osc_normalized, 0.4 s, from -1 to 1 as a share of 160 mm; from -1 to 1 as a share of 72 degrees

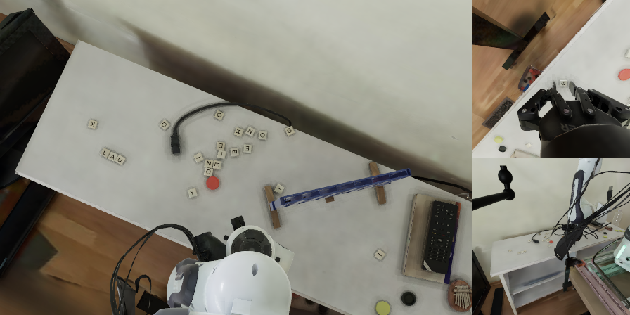R 359 90 27, -1 -1 -100, 69 72 -1, 39. Camera 381 127 1266, 12 6 -99, 43 -90 0

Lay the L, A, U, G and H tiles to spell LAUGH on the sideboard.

[-0.004, -0.001, -0.027, 0.000, 0.000, 0.000, 0.13]
